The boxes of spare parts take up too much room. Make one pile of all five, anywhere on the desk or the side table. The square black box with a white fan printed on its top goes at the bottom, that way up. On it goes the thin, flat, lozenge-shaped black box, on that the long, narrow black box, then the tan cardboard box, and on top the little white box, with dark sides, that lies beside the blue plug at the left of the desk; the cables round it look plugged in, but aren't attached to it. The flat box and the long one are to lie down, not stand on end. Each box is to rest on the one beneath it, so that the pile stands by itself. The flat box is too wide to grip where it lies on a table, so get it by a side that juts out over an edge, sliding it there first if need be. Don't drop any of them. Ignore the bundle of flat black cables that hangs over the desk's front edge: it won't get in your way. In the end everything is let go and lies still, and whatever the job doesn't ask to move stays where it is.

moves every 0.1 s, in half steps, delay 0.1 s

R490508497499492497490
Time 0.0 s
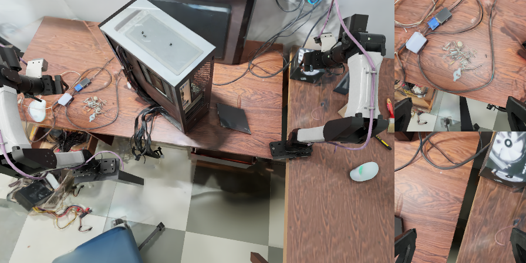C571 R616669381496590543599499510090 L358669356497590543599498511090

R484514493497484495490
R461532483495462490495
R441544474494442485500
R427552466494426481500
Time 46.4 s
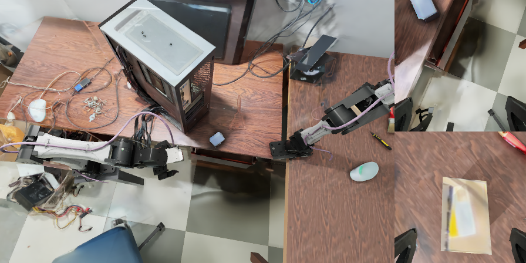C571 R695704358544583535563499422089 L475701288555583511522498403089

R506520502
R512538502
R522580509499498502500
R534616517
R532612519
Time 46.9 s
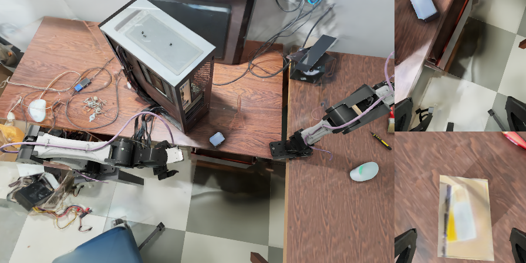C571 R696710359544583535563500422089 L475701288555583511522498403089

R528580518
R526532517502498492500
R526510517503498490500
R515514511
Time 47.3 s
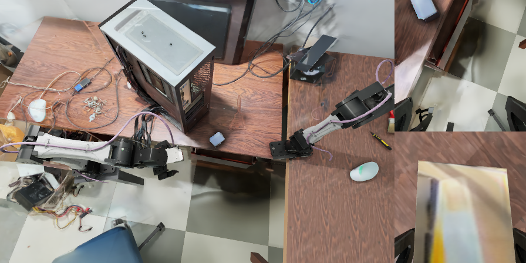C571 R699722360543584534563500422089 L475701288555583511522498403089

R506520506
R501520503
R499520502
R498520499
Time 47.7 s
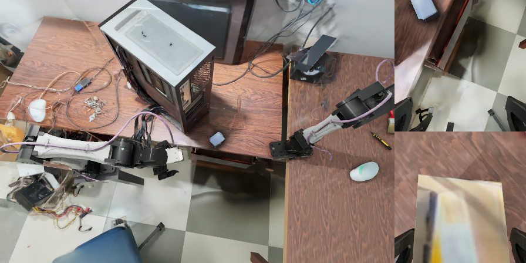C571 R700721361545582535563499422089 L475701288555583511522498403089

R498518499
R498510499
R500504500
hold
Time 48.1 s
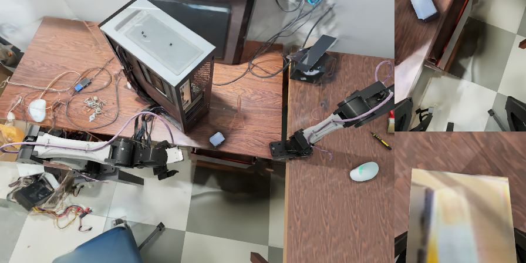C571 R700724361543583535563500422089 L475701288555583511522498403089

hold
R500502500500500500460
R500500500500500500460
R500500500500500500460
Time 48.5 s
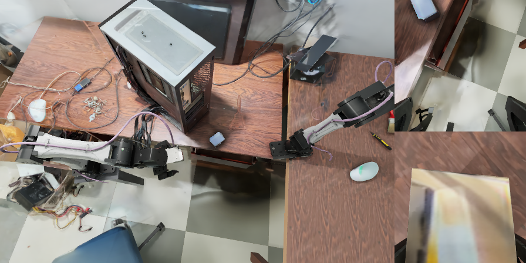C571 R700724361543583535563500422064 L475701288555583511522498403089

R500500500500500500460
R500500500500500500460
R500500500500500500460
R500500500500500500460
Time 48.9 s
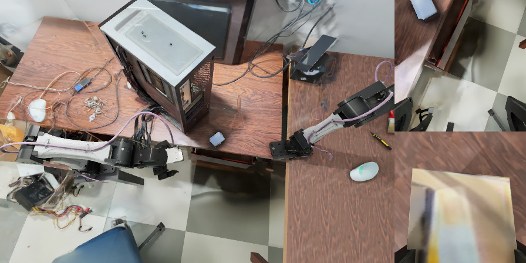C571 R700724361543583535563500423057 L475701288555583511522498403089

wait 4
R500486500
R500472500
R494432504
R490394511
R472356539503496499490
R461324569507490492490
R442320593508488490490
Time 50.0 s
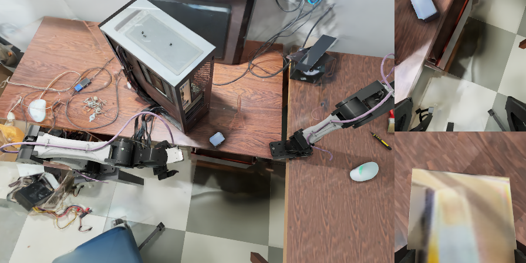C571 R697715363539586533565500424057 L475701288555583511522498403089

R426334598506488494490
R416354597505492497490
R413366592504494499490
R412378595504496499490
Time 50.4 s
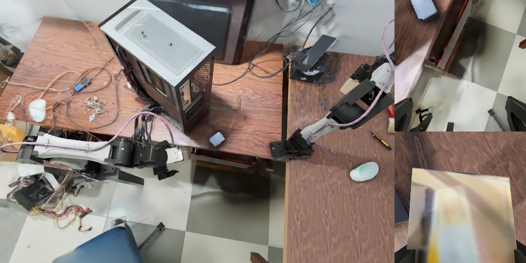C571 R686694382536584539574499433057 L475701288555583511522498403089

R413392600504496499490
R412420608503496499490
R409438611502496501490
R409452611503498499490
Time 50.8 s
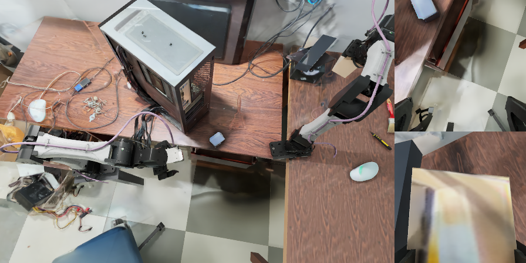C571 R670680402532584543581499441057 L475701288555583511522498403089

R413456613505498497490
R429460597507502498490
R444462583508502496490
R468462553508506496490
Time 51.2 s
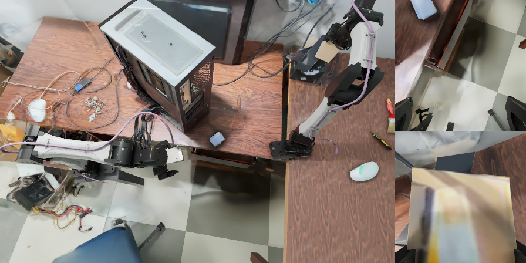C571 R653679422528586544586499448057 L475701288555583511522498403089

R483460534508508496490
R498460512510510495490
R505458504510508495490
R509460499510508495490
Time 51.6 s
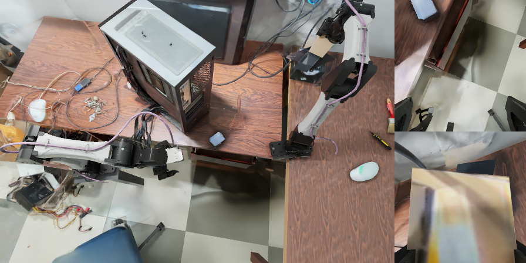C571 R649680428528586543586498448057 L475701288555583511522498403089

R506460500510506495490
R506460502512506495490
R505458504512506495490
R505460504512504495490
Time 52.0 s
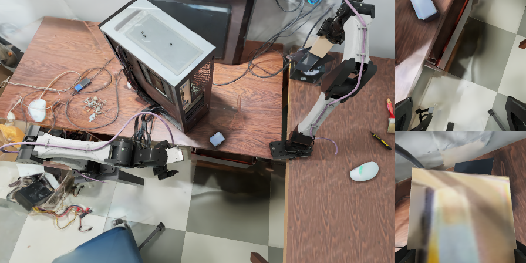C571 R649680427528586542585498447057 L475701288555583511522498403089

R503464503510504495490
R500474500507502498490
R498480499
R498482499
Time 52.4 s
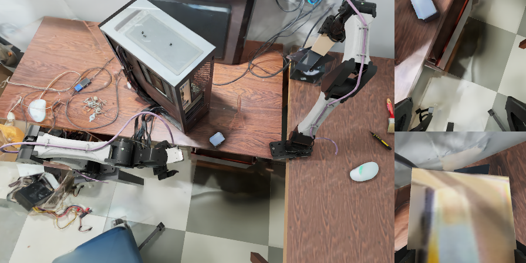C571 R650677428531585544584498446057 L475701288555583511522498403089

R499488497
R499490496
R499492497
R499496497
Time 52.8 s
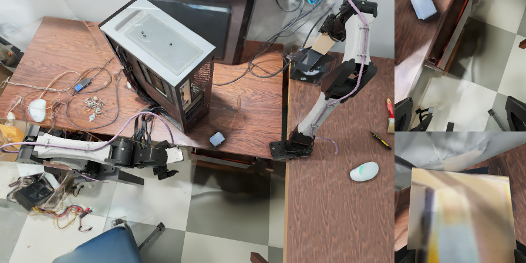C571 R650675428531584545584499445057 L475701288555583511522498403089

hold
hold
R500504500
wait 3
R500504500
hold
hold
R500514500500506500490
R500524500500514500490
R500538500498520499490
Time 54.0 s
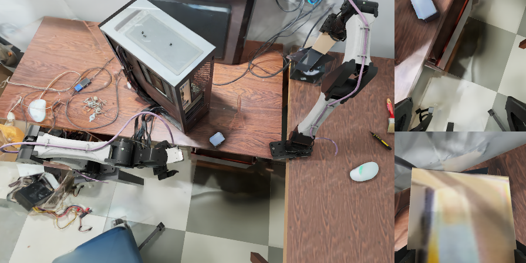C571 R650675428531584545583499445057 L475701288555583511522498403089

R502544501501522498490
R505538504503518497490
R509530505503512497490
R511512506506508496490
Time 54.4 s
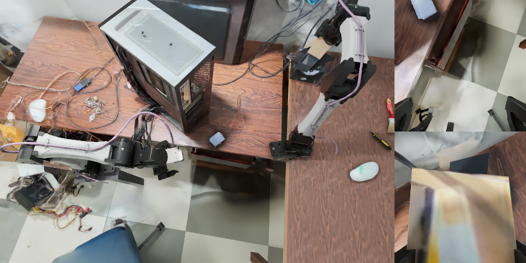C571 R649682427533585541579499439057 L475701289555583511522498403089

R509512505504506495490
R508512502501506496490
R508510501501506496490
R506510500
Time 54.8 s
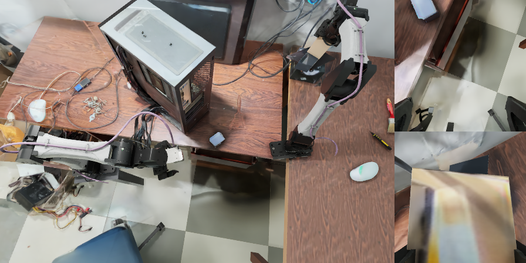C571 R649682427534584542578500438057 L475701289555583511522498403089

R506510500
R504510499
R504510499
R503508497
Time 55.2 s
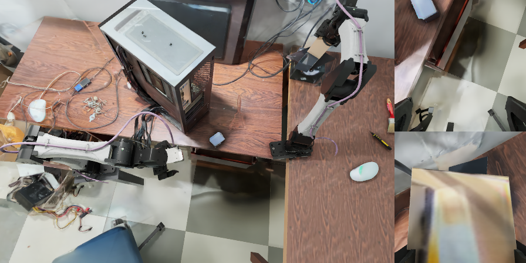C571 R650682428535583543578500437057 L475701289555583511522498403089

R503508497
R503508497
R503506497
R503506497
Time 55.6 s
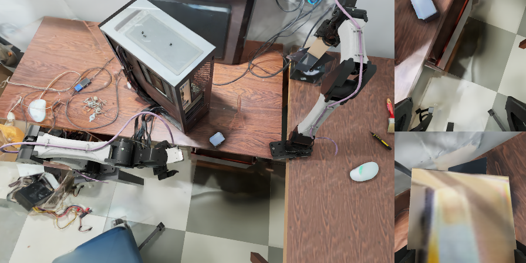C571 R650683428536583543577499436057 L475701289555583511522498403089

R503506497
R501506498
R501506498
R501506498
R501506498
R501506498
R498506499
R498506499
R498506499
R501504498
R501506498497498501534
R500504500497498501534
R498504499497498501529
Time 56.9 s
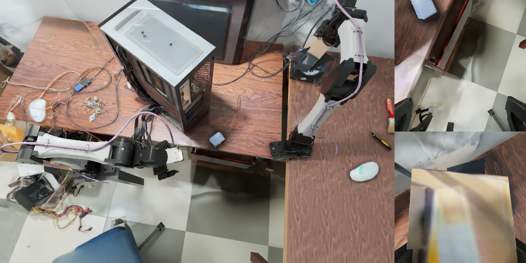C571 R650683428537583542577499436074 L475701289555583511522498403089

R496504501
R496504501
R496504501
R496504501
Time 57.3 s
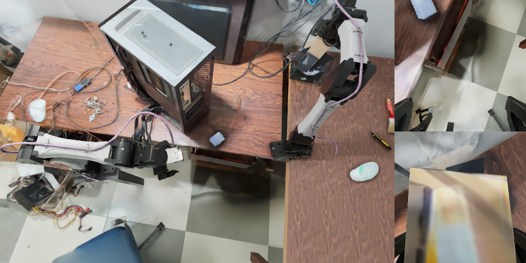C571 R650683427537583542577498436089 L475701289555583511522498403089

R497502503
R494484500
R489466494
R478418482
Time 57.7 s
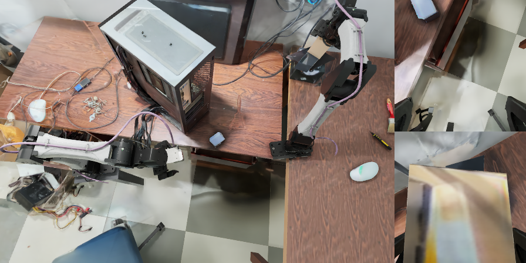C571 R650682427537583541577498436089 L475701289555583511522498403089

R468384469
R431402440499476502500
R399444408496454505500
R371494380489432507500
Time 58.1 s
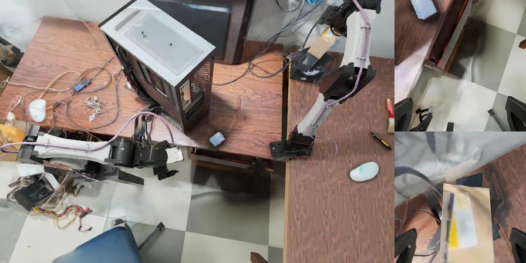C571 R645665424535581547580500441089 L475701289555583511522498403089

R358486382500420506500
R352476393510412508500
R350476405516408507500
R351484409516408509500
